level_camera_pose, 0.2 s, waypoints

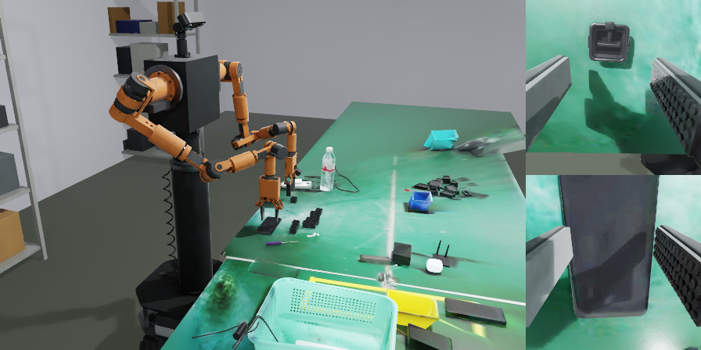R 29 870 1835, 0 100 3, 94 1 -33, 54. L 134 857 2110, 1 100 0, -34 0 -94, 54. Camera 909, 0 34 94, 100 0 0
R507718709500600503594501467054 L534714777501600500466500406054

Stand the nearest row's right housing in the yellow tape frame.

R510717710499598518595506470055 L534715778501600500466500406056
